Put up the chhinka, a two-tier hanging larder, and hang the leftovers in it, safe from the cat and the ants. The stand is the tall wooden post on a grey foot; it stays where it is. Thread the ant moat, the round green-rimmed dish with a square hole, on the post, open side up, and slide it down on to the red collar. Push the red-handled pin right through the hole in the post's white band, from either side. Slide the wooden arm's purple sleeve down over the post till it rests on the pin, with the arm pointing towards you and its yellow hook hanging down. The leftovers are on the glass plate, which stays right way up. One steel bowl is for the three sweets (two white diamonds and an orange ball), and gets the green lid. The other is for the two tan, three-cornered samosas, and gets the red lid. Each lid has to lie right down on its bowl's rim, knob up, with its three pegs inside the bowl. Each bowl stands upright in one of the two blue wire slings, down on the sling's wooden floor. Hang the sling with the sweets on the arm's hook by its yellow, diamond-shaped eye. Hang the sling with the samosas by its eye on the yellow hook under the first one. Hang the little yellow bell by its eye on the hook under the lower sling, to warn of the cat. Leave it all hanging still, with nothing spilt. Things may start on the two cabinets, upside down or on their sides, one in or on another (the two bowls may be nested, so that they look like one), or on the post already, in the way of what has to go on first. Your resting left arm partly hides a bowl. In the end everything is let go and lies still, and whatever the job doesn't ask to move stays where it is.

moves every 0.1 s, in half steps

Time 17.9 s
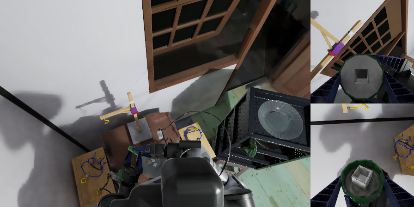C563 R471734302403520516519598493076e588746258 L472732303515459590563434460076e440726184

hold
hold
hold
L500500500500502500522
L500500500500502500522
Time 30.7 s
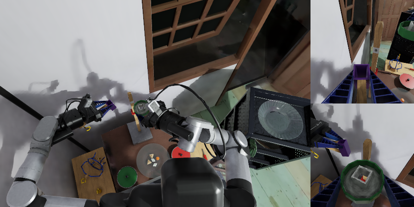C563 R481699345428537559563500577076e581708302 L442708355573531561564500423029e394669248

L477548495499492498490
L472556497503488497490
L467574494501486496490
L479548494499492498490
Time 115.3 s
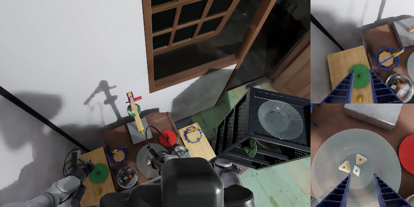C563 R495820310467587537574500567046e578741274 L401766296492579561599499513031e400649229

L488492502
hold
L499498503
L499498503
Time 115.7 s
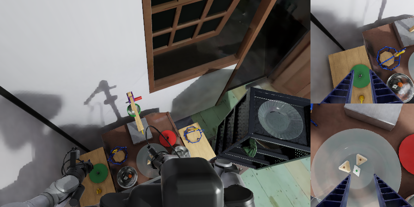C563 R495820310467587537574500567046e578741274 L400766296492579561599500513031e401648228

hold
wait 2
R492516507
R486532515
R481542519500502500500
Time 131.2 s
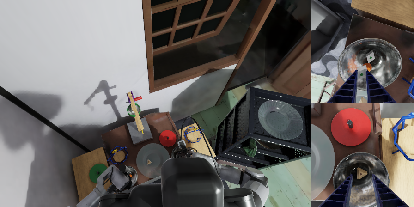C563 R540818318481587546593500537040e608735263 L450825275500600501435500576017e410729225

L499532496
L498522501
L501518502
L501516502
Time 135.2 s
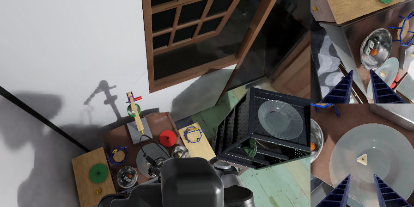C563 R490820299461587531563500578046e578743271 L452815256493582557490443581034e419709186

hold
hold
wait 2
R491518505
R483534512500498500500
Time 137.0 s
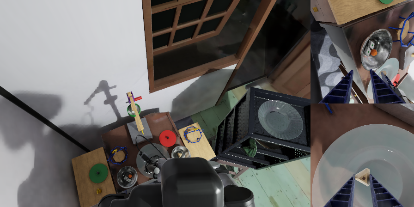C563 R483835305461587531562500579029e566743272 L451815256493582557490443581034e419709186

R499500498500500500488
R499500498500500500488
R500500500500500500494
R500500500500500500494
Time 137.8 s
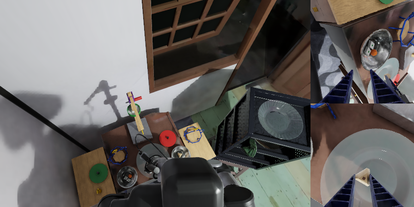C563 R484827304461587531562499579028e569742274 L451815256493582557490443581034e419709186

R497444503
R496456501
R499476503
R499492503
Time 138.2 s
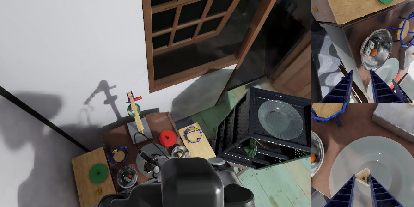C563 R483820304461586531561500579028e571741276 L451815256493582557490443581034e419709186

hold
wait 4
R523496505500506500500
R544492507500512500500
R561492506500516500500
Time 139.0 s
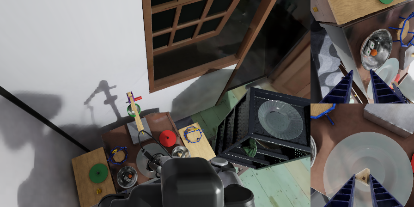C563 R489819306463587534566499575028e576741275 L451815256493582557490443581034e419709186

R564490504498516501500
R563492505498514501500
R561492506501516502500
R564494504500518500500
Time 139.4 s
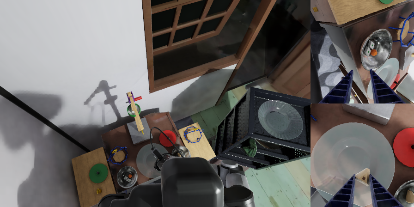C563 R503817307467587538575500566028e587740272 L451815256493582557490443581034e419709186

R564496504500516500500
R565496506501516502500
R569498505500518500500
R565498506500516500500
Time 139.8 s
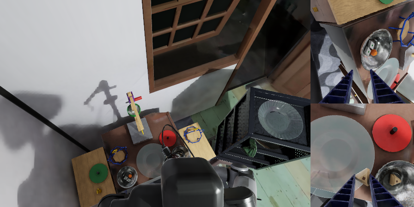C563 R518817309472587542583499556028e597739268 L451815256493582557490443581034e419709186

R565500506498516501500e541496466
R568504508500518500500e542496461
R564504504501518502500
R564506504501516502500
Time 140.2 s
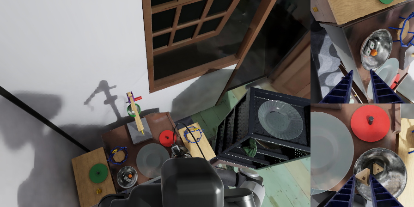C563 R532818310478587545589499545028e605737262 L451815256493582557490443581034e419709186

R568508508500518500500
R552508504500514500500
R524524503
R506540500
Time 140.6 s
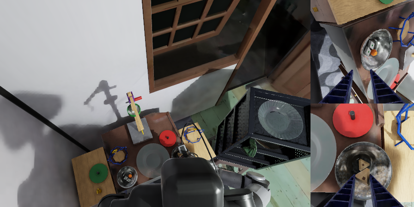C563 R541821312481586547592499538028e609736258 L451815256493582557490443581034e419709186

R503532497
R499528496
R495530497
R498530494e487514485
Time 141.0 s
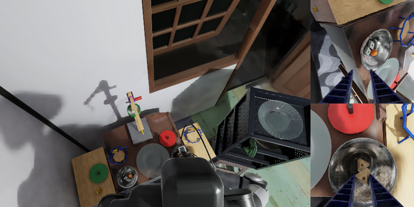C563 R541827312481586547592499538028e607738257 L451815256493582557490443581034e419709186

R499522496e489512487
R497518499
R497516499
R497514497
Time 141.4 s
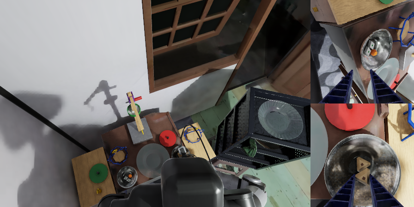C563 R541831312482586547592499538028e606739256 L451815256493582557490443581034e419709186

R497512497
R497512497
R497512497
R497512497
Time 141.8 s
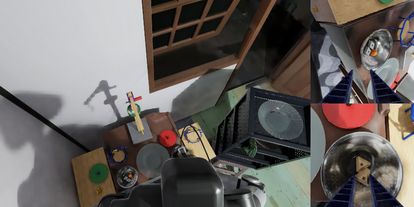C563 R541833312482586547592499538028e605740255 L451815256493582557490443581034e419709186

R495506497
R495502497
R495502497
R497502497
R497500497
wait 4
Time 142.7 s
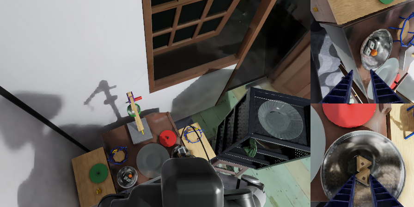C563 R541834311481586547592499538028e605740255 L451815256493582557490443581034e419710186

R498500501498500501514 L499516511
R498500501498500501512 L497530522
R501476502500500500508 L497538535
R501454502 L499542536
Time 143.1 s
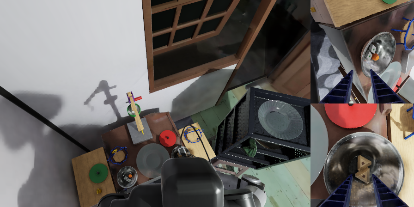C563 R541831311481587546592500538039e606739256 L450822260493582556489443582034e419714189

R501436502 L500538532
R501428504 L500530525
R499450504 L502518514
R504472499504508507500e512498479 L502516514e514518504
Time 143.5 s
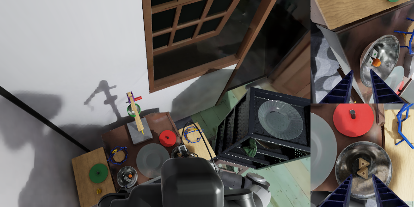C563 R540819311480586547593501537040e610736256 L450827264493582556490443582034e420720192

R514480491504516511500e518498458 L504520518
R518486484502520514500 L499512517503500501466
R517488488503522516500 L501504508503500501466
R516494484503522516500 L501482504500500500480
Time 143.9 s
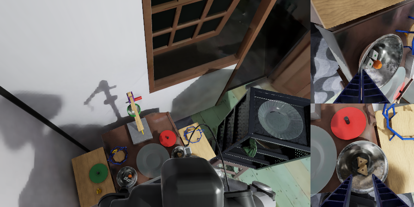C563 R543816309479582553597510523040e613736247 L449829266492582557490443581004e421721192

R517494486503520516500 L501464502
R516496484503520516500 L504446501
R519496488503520516500 L506436500
R516498484503520516500 L507444502
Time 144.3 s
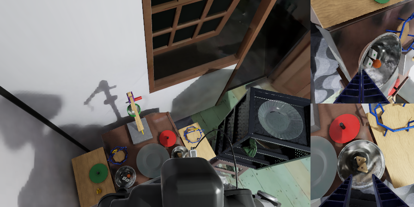C563 R546815306477578559597521510040e615735237 L449819265492582556490443582003e417716192

R518498486504520513500 L506456504
R516502484502520514500 L503476503
R516502484503520516500 L501492504e506496492
R517502486503520516500 Le508500491
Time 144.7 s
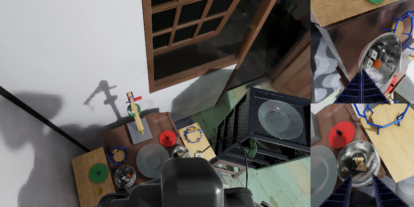C563 R549814304477573565595532497040e614734226 L450815266493582557490443582003e416713191

R518506484501520515500
R517506486503522516500
R518508486503522516500e471496436
R520510483503522516500
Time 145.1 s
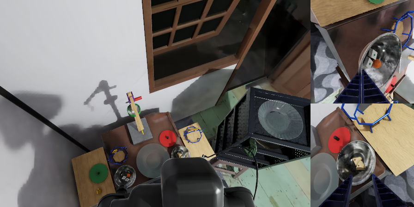C563 R551815301479568570588544484040e610733214 L450815266493582557490443581003e416713190

R521510487502522514500
R513510489501512508500
R512508492500510506500
R513506494501512508500
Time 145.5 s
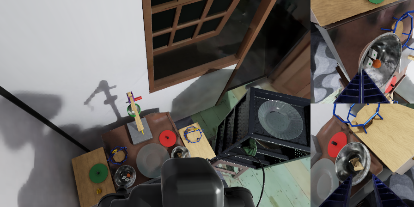C563 R554816299481565573583550476040e605732207 L450815266493582557490443581003e416713190

R512508492501512508500
R511508494502510506500
R508508493502510506500
R510506492501510508500
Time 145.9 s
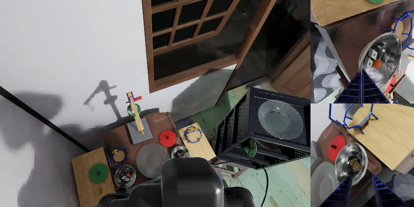C563 R555817298483563576578555472040e600732201 L450815266493582557490443581003e416713190

R512508492501510508500
R510506497501508504500
R505506496
R504502499
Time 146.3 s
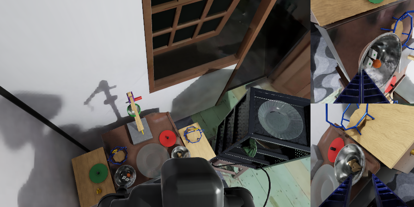C563 R556818297484562577576558469040e597732199 L450815266493582557490443581003e416713191

hold
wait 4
L508490512501508502498
L516478524499518504498
L500478552499530504498
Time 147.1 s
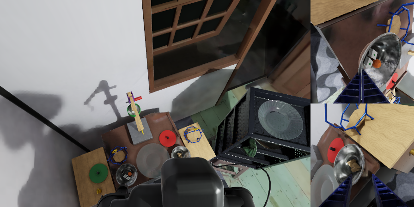C563 R556818297484562577575558469040e597732199 L451812269496583556498444583003e413712195

L483484571501538504498
L470492569504532505498
L470502550503522503498
L478506524501510502498
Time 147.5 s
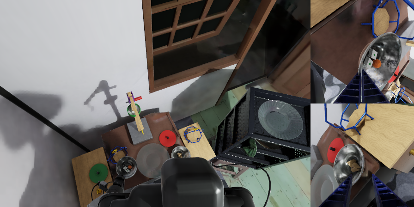C563 R556818297484562577575558469040e597732199 L447811280506582557515443581003e402709208

L489502510
hold
hold
hold
hold
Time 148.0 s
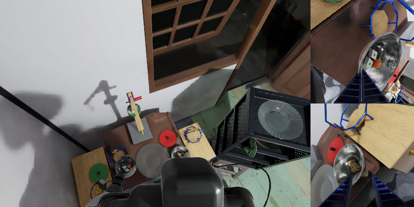C563 R556818297484562577575558469040e597732199 L446811281506582557515443580003e401709209

hold
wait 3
L488506514
L478510528500502500498
L468506544
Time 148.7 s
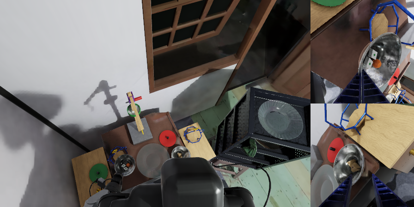C563 R556818297484562577575558469040e597732199 L443813284507582556516443581003e400708213

L464502550
L460498553
L462500552
L468502544
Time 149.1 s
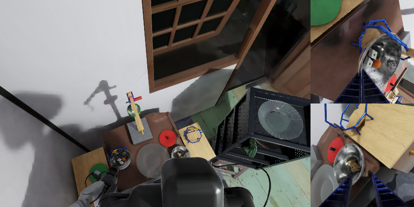C563 R556818297484562577575558469040e597732199 L436813294507582557516443580003e397707220

L476506535
L483512525
L484514522
L491510511
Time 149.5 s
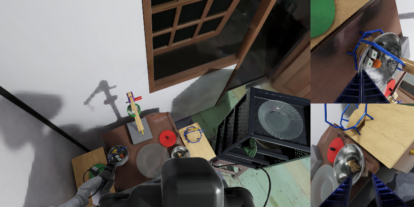C563 R556818297484562577575558469040e597732199 L432815299506582557517443580003e397708224

L495510510
L497514509
L495514510e506516498
L497508505
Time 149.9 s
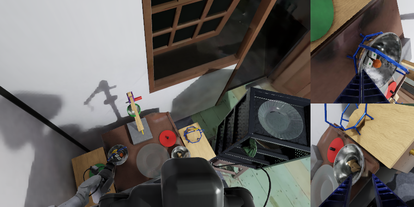C563 R556818297484562577575558469040e597732199 L431818301507582557517443580003e398710225

L497506505
L499510503
L501512504
L501512502
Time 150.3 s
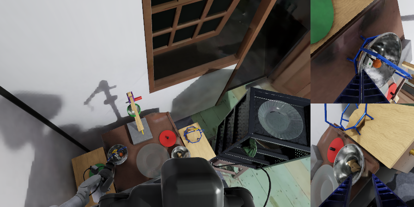C563 R556818297484562577575558469040e597732199 L430820301506582557516443580003e398712225

L501510502
L503506501
L502504499
L501504497
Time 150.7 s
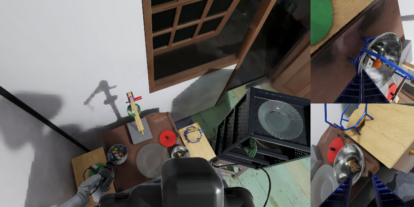C563 R556818297484562577575558469040e597732199 L430820302507582557517442580003e399712225

L501504497
L503504497
L503504495
L501502496
L501502496
L501502496
L501502496
L501502496
L501502496
L501502496
R499512515 L501502496500500500515
R497524528 L501502497500500500515
R491530539 L498480486500500500510
